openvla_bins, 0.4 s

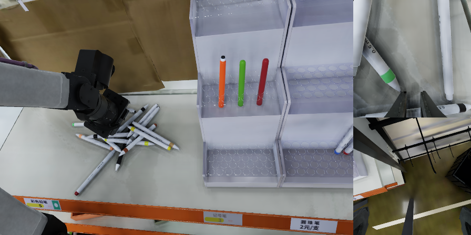R 452 43 178, 31 14 94, 91 24 -34, 90. L -148 8 689, 14 21 97, 51 -85 11, 13. Camera 550, -18 -56 -81

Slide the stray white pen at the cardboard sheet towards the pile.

128 128 128 128 128 128 255 127 125 125 128 128 128 37
